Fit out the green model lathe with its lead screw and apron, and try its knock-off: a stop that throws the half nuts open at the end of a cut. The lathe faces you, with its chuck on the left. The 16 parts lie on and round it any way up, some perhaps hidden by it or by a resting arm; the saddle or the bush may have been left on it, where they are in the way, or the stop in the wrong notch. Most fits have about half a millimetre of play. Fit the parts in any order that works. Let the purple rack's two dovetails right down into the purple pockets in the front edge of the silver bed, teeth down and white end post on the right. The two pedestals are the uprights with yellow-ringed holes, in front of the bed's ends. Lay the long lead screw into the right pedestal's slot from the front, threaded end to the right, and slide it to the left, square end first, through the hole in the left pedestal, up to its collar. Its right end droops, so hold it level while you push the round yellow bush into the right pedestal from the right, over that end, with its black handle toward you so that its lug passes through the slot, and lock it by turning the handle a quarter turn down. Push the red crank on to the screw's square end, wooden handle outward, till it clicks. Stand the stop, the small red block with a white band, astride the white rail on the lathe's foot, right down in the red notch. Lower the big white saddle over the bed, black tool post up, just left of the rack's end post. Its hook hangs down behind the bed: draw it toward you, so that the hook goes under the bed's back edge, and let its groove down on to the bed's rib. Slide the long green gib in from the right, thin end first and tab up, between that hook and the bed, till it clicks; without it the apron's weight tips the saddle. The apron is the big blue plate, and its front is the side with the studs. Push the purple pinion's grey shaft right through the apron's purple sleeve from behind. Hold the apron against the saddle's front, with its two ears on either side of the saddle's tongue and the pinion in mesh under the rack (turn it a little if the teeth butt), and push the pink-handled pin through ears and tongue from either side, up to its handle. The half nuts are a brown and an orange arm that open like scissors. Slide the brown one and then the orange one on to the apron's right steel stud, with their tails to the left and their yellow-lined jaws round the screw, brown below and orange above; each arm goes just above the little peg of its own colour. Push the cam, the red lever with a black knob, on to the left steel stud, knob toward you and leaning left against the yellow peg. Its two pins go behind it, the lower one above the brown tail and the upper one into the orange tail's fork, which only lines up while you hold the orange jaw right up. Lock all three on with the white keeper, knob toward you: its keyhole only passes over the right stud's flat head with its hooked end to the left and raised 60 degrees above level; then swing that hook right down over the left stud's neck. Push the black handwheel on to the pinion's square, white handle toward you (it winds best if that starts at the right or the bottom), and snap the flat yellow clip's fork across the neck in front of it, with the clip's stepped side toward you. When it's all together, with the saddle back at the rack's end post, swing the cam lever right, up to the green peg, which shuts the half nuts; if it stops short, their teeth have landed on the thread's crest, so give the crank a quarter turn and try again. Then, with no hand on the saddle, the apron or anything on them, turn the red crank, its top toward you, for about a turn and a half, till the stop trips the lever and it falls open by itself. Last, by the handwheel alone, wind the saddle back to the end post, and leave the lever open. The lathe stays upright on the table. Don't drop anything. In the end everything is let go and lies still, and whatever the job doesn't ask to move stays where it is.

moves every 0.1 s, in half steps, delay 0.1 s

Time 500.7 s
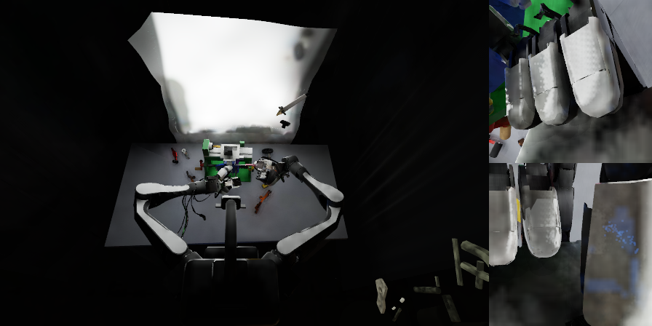C560 R523794419447522582500403525014 L490799415503501600501600499016

R498496498
R498496498
R498496498
R498498498
R496500500
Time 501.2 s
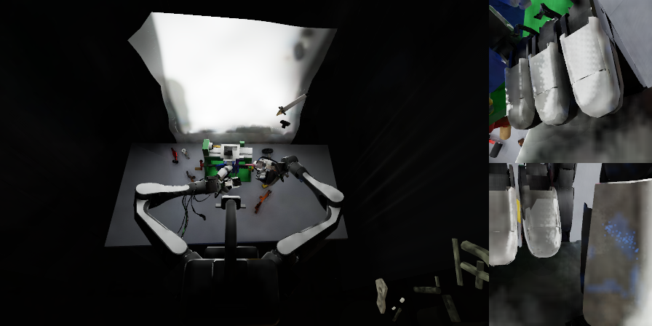C560 R523794419447522582500403526014 L490799415503501600501600499016

R498502502
R500504502
R502504504
R500504506
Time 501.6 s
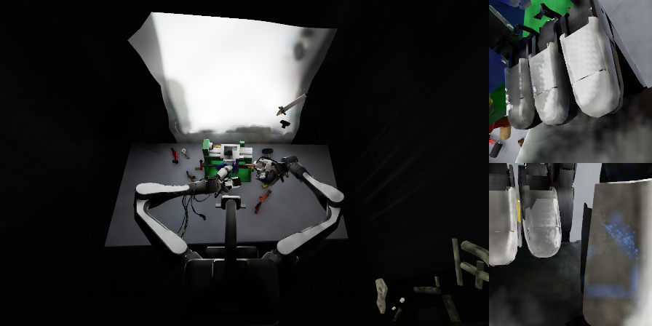C560 R523794419447522582500403526014 L490799415503501600501600499016

R498504504
R500502504
R498498500
R498494498
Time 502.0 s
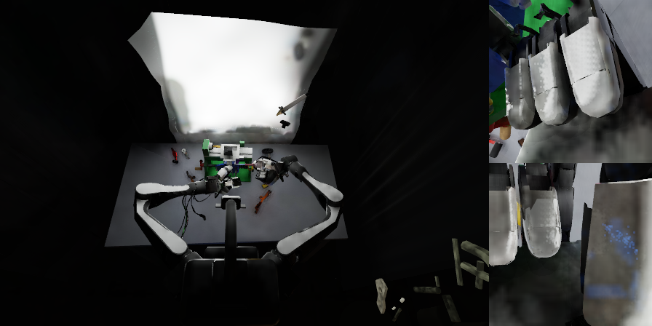C560 R522794420447522582500403525014 L490799415503501600501600499016

R498492494
R498492494
R498496496
R498498496
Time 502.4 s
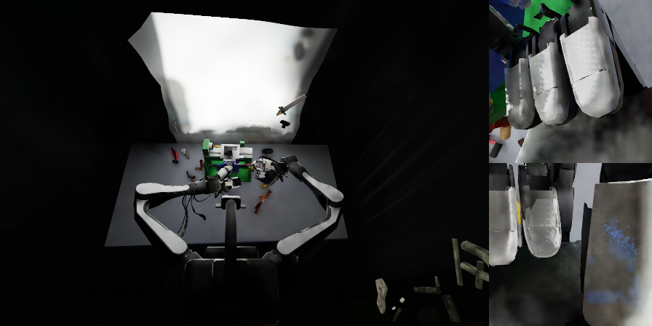C560 R522794419448522582500403526014 L490799415503501600501600499016

R498500498
R496504500
R496504502
R498504504
R492502501
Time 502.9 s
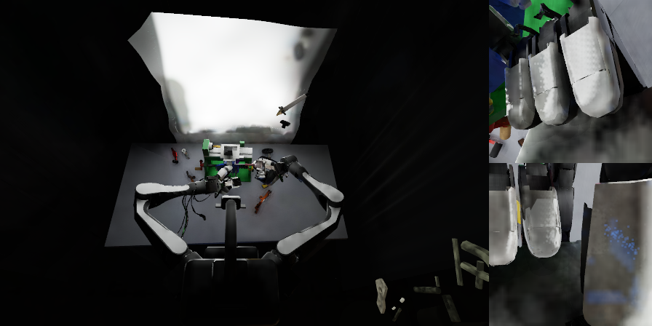C560 R522794419447522582500403525014 L490799415503501600501600499016

R488500497
R492500497
R494500498
R496500498
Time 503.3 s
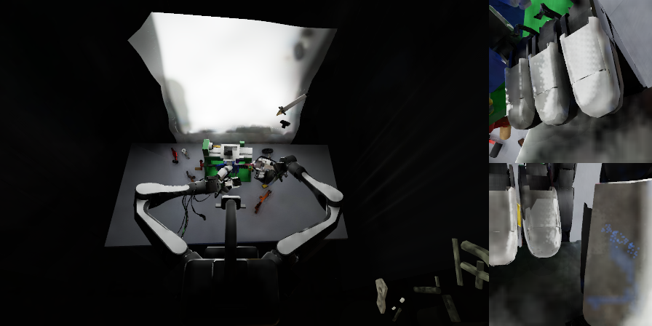C560 R521794419448522582500403526014 L490799415503501600501600499016

R496500498
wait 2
R496502500 L500502500
R496504500 L498502500
R498502504500502500490
R500500506 L498500498
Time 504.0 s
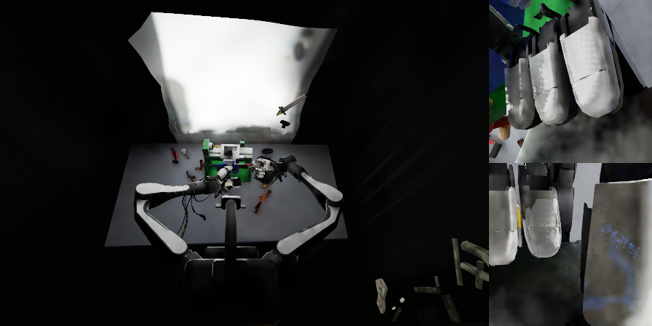C560 R521794419448522582500403525014 L490799415503502600501600498016

R496498502 L498498498
R494498498 L498496498
R496498498 L500496500
R498496498 L500496502
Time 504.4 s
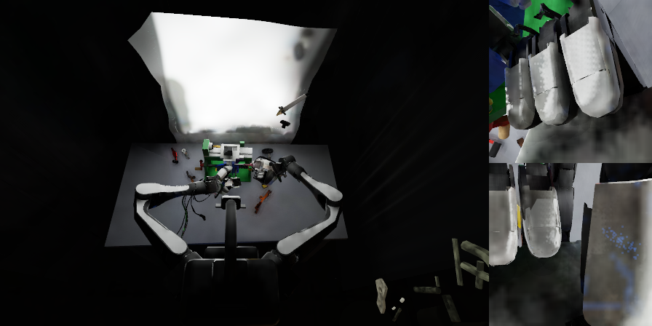C560 R520794419448522583500403526014 L489799415503502600500600498016

R496496500 L502498502
R494496500 L504500502
R496500500
R496502502 L502500502
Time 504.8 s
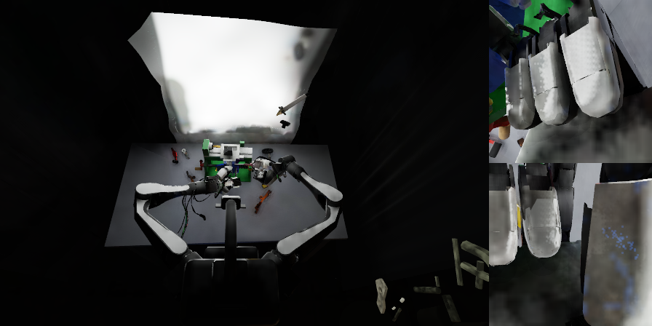C560 R520794419448522583499403525014 L490799415503502600501600498016

R494504502 L502500500
R492502503 L502500496
R492500503 L500498496
R492500503 L498496500
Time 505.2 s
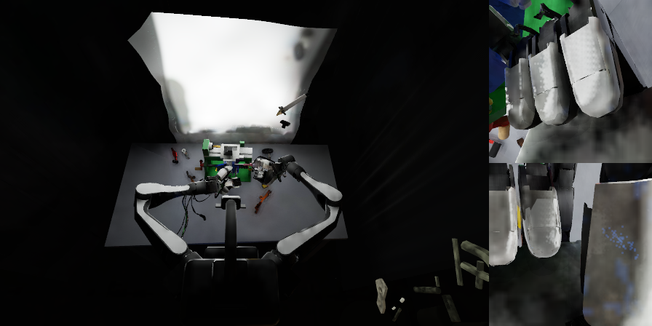C560 R520794419448522583499403526014 L489800415503502600500600498016

R488500501 L498496500
R486498499 L500494502
R488496499 L502494502
R490496497 L506494502500500498490
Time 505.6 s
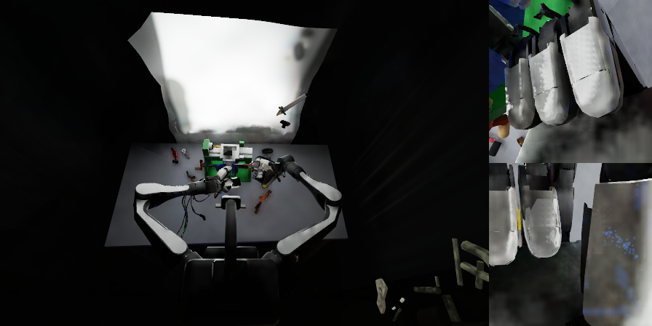C560 R519795420449523583499403526014 L489800415503502600500600498016

R488496497 L506496502
R486496497 L506498502
R488498499 L506496500
R488500501 L508496499
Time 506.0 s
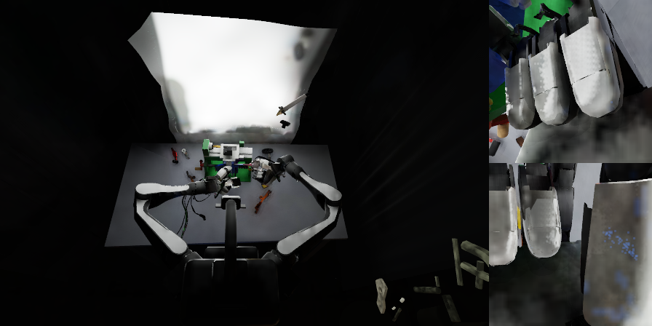C560 R519795420449523583499403526014 L489800415502502600500600498016

R490500501 L506496498
R490500499 L506496500
R488498499 L504496500
R490498501 L504496500
R488498499 L504496500
R490498499 L504496500
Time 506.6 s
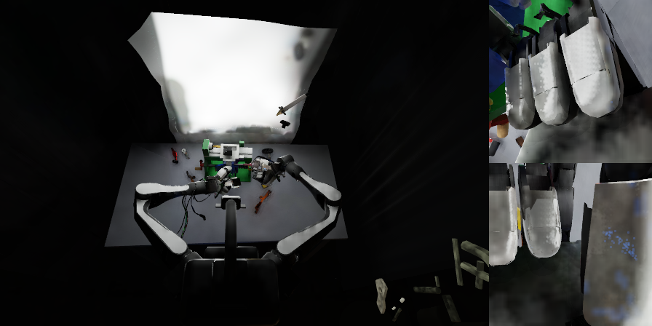C560 R519795420449523583499403526014 L489800415502502600500600498016

R490498499 L504496500
R492498499 L504496500
R492498499 L504498500
R492498499 L504498500
R494498500 L504498500
R494498500 L504498500
R494498500 L504498500
R494498498 L504498500
R496498498 L504498500
R496498500 L504498500
R496498498 L504498500
R496498498 L504498500
L504498500
L504498500
L504498500
L504498500
L504498500
L504498500
L504498500
L504498500
L504498500
L504498500
L504498500
L504498500
L504498500
L504498500
L504498500
L504498500
L504498500
L506498500
L504498500
L504498500
L504498500
L504498500
L504498500
L506498500
L506498500
L504498500
L506498500
L506498500
L506498500
L506498500
L506498500
L504498500
L504498500
L506498500
L506498500
L506498500
L506498500
R500502502 L502498502
R498504502500498500490 L500500504
R498504504 L502500500
R500504504 L506500494
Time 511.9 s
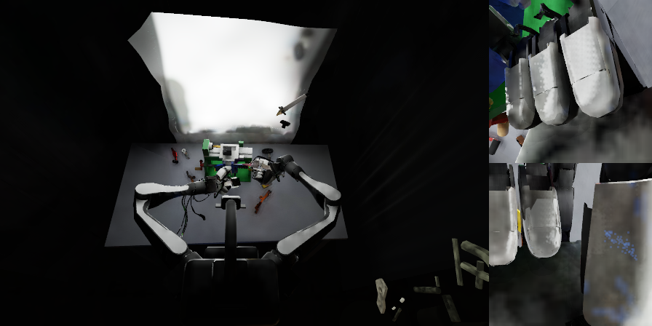C560 R518795420448523582499403526014 L488800415502502600500600498016

R498502500 L506496494
R496502498 L506494496
R500500498 L508494499
L510494501
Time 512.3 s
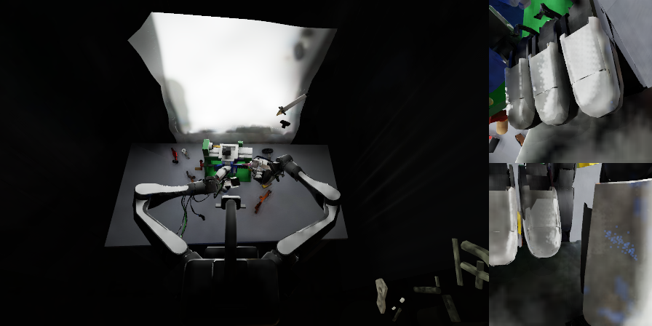C560 R518795420448523583499403526014 L487800415501502600500600498016

L512496501
R502500498 L512498501
R502502500 L512498501
R500502502 L514500501
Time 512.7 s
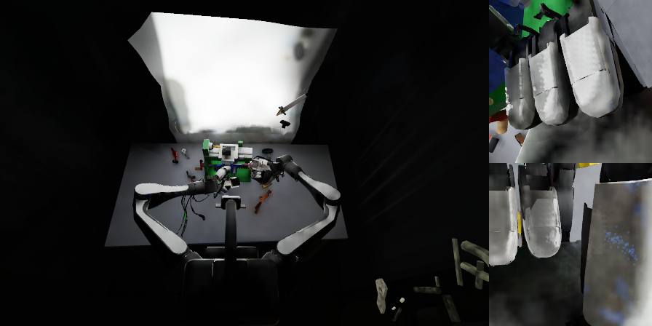C560 R518795420448523583499403526014 L487800415501503600500600497016

R500504502 L512500499
R498504502 L510500497
R498504502 L510498495
R496504504 L510494495
R496502504 L510494497
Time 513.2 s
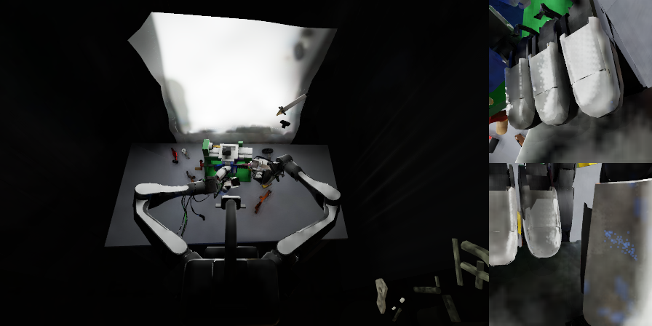C560 R517795420448523582499403526014 L487800415501502600500600498016

R496502502 L512492497
R498500500 L514492499
L516492501
R496500500 L516494503
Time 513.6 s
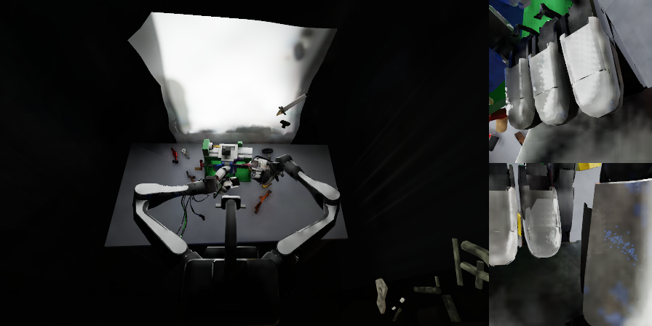C560 R517795420448523582499403526014 L487800415500503600499600497016

R496500498 L516498503
R496502500 L516496499
R498502504 L518496497502506496490
R498502504 L518496497502506496490
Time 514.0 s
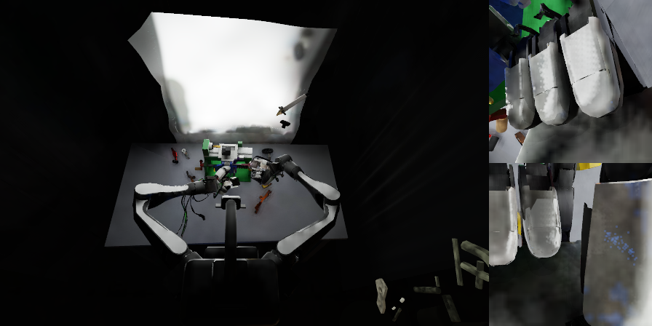C560 R517795420448523582499403526014 L487800415500503600499600497016

R496502502 L516494497
R496502502 L514494499
R496502502 L514496499
R496502502 L516494499
L514494499
L514494499
R498502502 L516494499
L516494499
R498502502 L514494499
R496502502 L514494499
L516494499
L516494499
L516494499
L516494499
L512492499
L510488497
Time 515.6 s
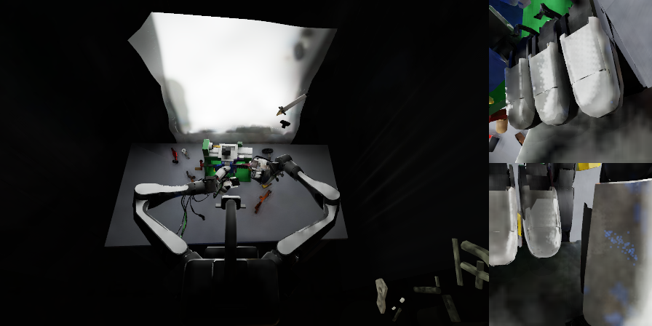C560 R517795420448523582499403526014 L487800415501503600499600497016

L510490497
L512492495
R504502502 L516492495
R504502500 L516490495
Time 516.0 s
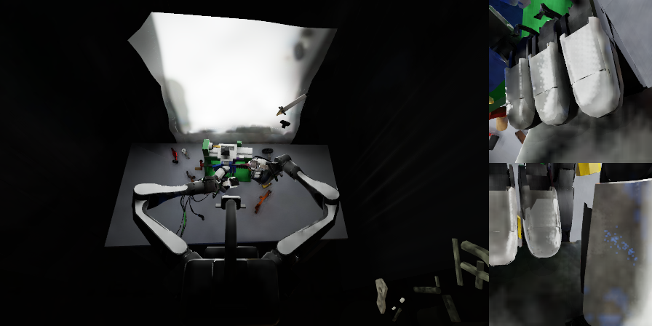C560 R516795420448523582499403526014 L486800415500503600499600497016

R504502500 L516490497
R504500500 L516488499502504498490
R504500500 L518492499
R504502500 L520494500
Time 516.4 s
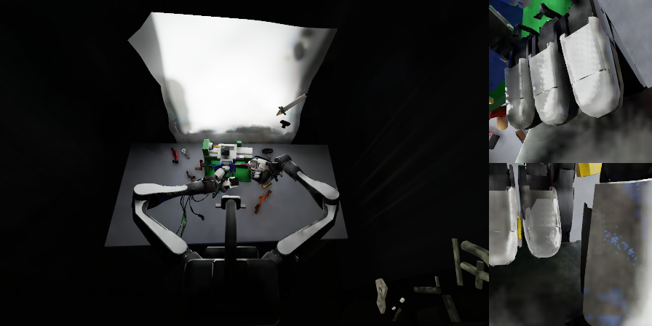C560 R516795420448522582499403526014 L486800415500503600499600497016

R504502500 L520494500502506496490
L518494499502506496490
L514494499
L512492497
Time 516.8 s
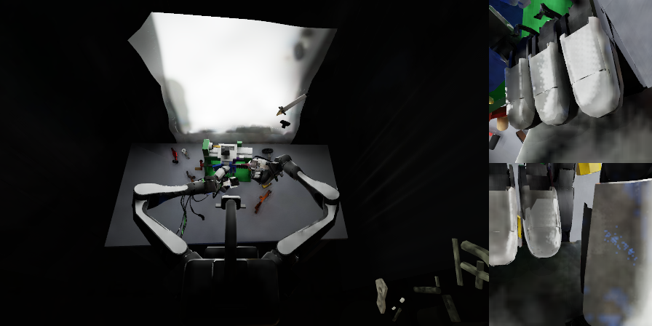C560 R516795420448523582499403526014 L486800415500503600499600497016

L514492499
L514492501
L514492501
L514492501
L514492499
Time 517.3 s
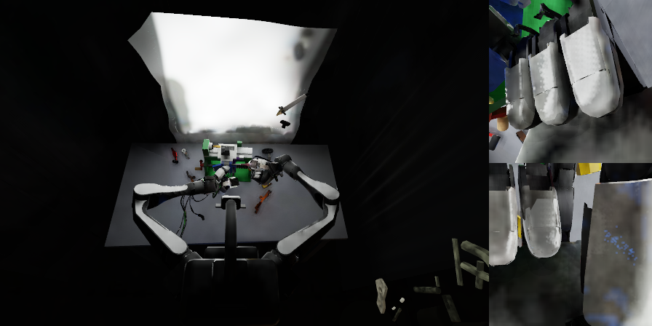C560 R516795420448522582499403526014 L486800415501503600499600497016

L514492499
L514492501
L514492501
L514492501
L514492499
L514492499
L514492501
L514492501
L514492501
L514492501
R510500501 L512494499500502498490
R516498499 L512496499
R518498499 L510498501
R520500500 L510498501
R522500500 L510498501
R526500500 L510498501
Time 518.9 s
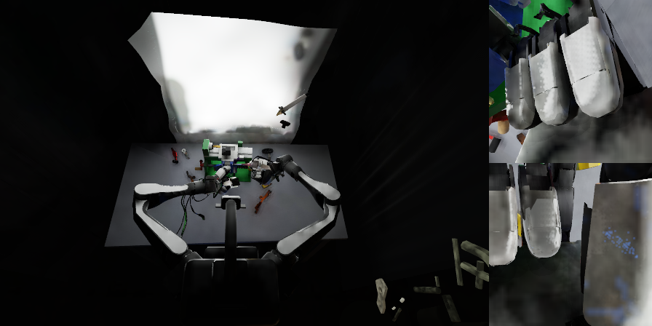C560 R518795420447522582500403525014 L488800415502503600499600497016

R522500500 L510498503502502498490
R518502501 L508498503
R514502501 L506498502
R512502501 L504498502
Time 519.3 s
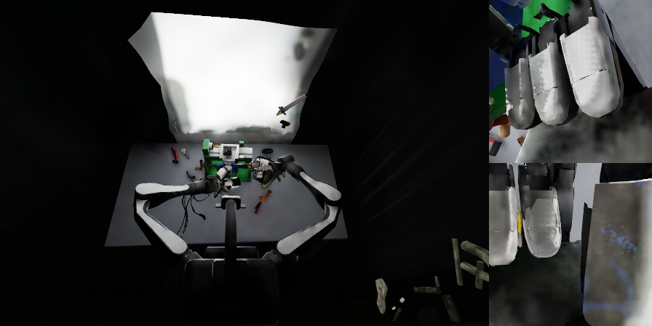C560 R519794420447522582500403525014 L489799415503502600500600498016

R512502501
R512502501
R512502501
R510502501
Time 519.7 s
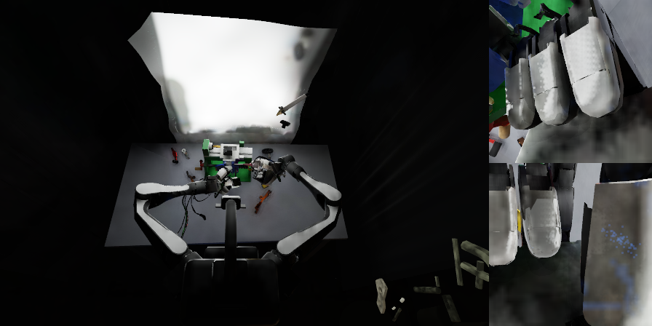C560 R519794420447522582500403525014 L489799415503502600500600498016

R508502503
R506502502
R504502502
R504500502
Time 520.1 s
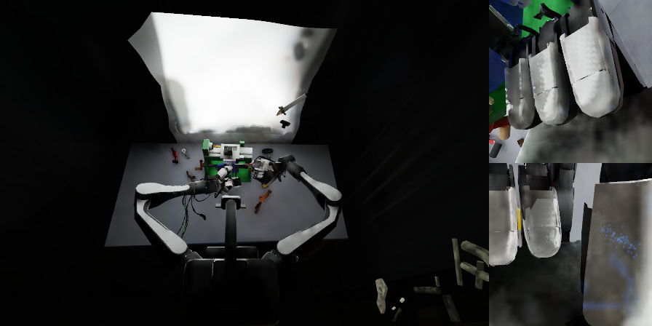C560 R520794420447522582500403526014 L490799415503502600500600498016

R504500502
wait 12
R502500498 L498502498
R504500498498500502490 L498504496498498500490
R504498498 L498504496
R500494498 L498504496
R500494498 L496502498
L496502498
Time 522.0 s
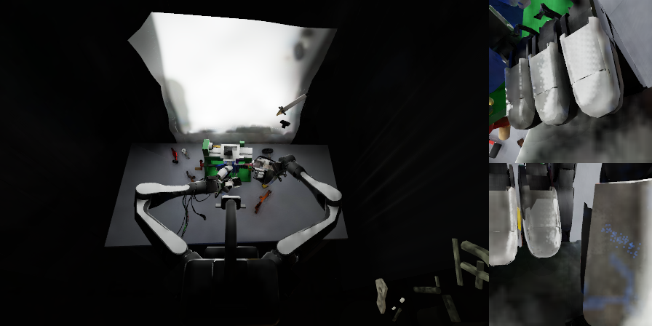C560 R520794420447522582500403526014 L490799415503502600501600498016

L494500498
L494498498
L496500500
L498502498
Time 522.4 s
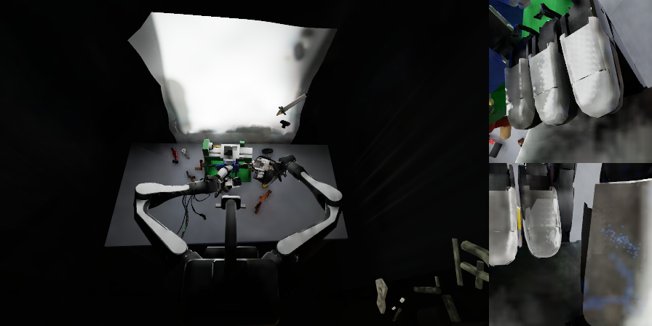C560 R520794419447522582501403526014 L490798415503502600501600498016

L496504498
L496504500
L496504500
L496504500
L496504500
L496502500
L496502498
L498502498
L498502500
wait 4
L498502496
L497502492
L498502494
L500502496
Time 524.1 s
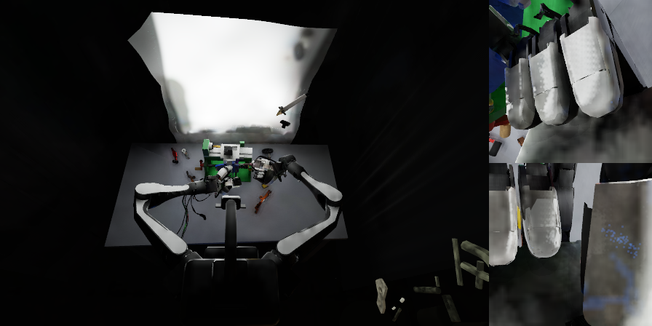C560 R520794419447522582501403526014 L490798415503502600501600498016

L502502498
L504502500
L504502500
hold
hold
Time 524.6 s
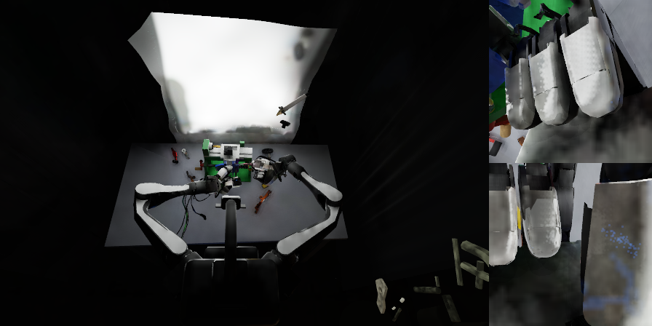C560 R520794419447522582501403526014 L490798415503502600501600498016

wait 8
R496500502
R494500504
R494500504
R494500502
R492498499
R488498497
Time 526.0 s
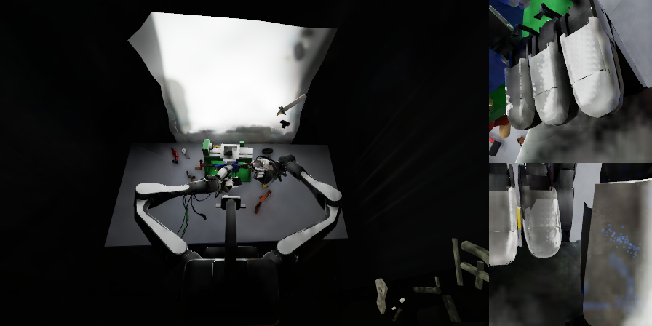C560 R520794420447522582500404526014 L490799415502503600500600497016

R488498497
R488498497
R486498497
R486500497
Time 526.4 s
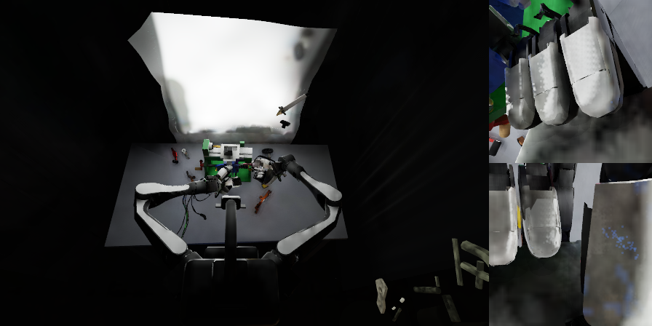C560 R520794420448523582500404527014 L490799415502503600500600497016

R486500499
R488502499
R486502499
R486500501
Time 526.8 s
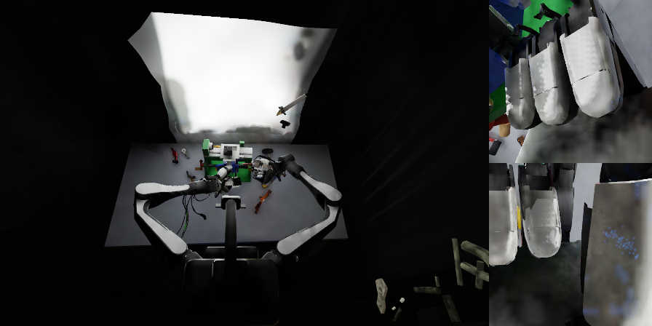C560 R519794420448523582500404527014 L489799415502503600500600497016

R484498501
R486498499
R486498497
R486498497
R486500497
R486498499
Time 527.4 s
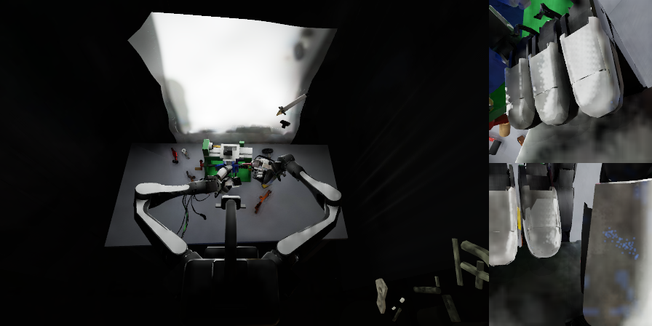C560 R519794420448523582499404527014 L489799415502503600500600497016

R488498497
R490498497
R492498499
R492498499
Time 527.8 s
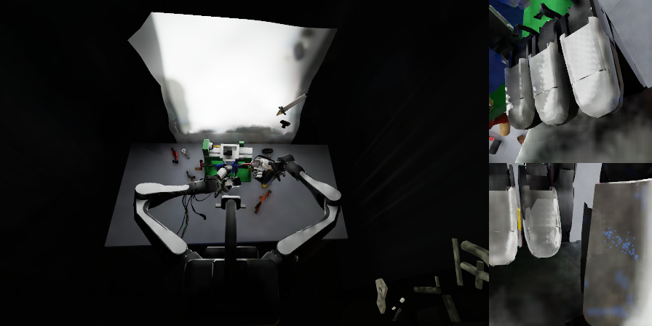C560 R519794420448523582500404527014 L489799415502503600500600497016

R492498499
R494500498
R494498498
R494498500
R494500498
R496498498
R496498500
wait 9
R504500500 L500500500
R510500501 L498502498500500500490
R512500501
R516502501
R520502502
R520502502 L500502500496500502490
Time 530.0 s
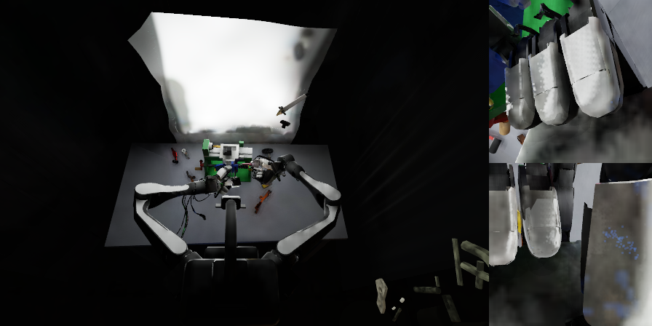C560 R519794420447522582500404526014 L489799415502502600500600498016

R520502502 L502502500494500504490
R518502501 L502502502494498504490
R518502501 L502502502494498506490
R518502501
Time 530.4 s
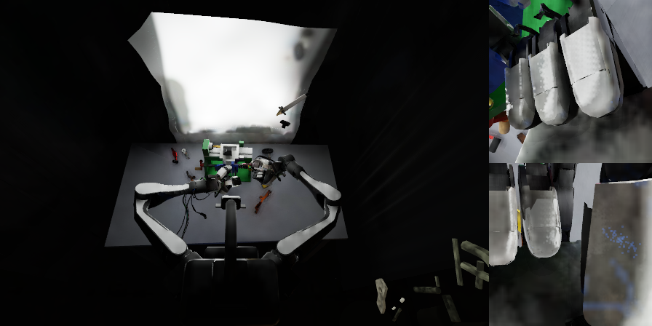C560 R519794420447522582501404527014 L489799415501506600498600494016

R516500503
R514502503
R512502503 L498502502
R510500503 L496502502
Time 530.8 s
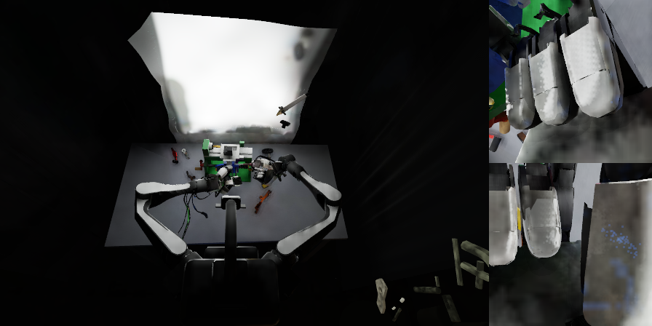C560 R520794420447522582500404527014 L490799415502506600498600494016

R508500503 L496502502
R506500502 L496502502
R506502502
R506502502
R506500502
R506500502
R504500502
R504500502
R504500502
hold
R498500502
R494500502
R492500501
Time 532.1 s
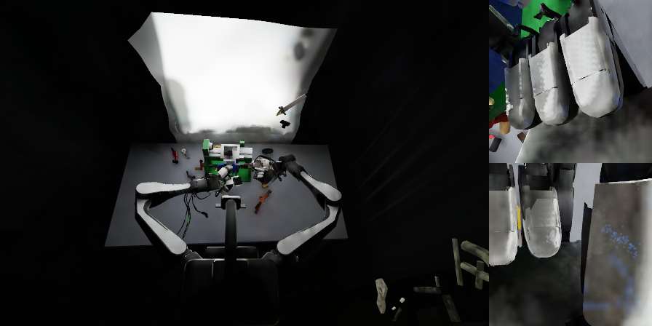C560 R520794420447523582500404527014 L490799415502507600497600493016

R492500501
R490500499498500502490
R486498499
R486498497
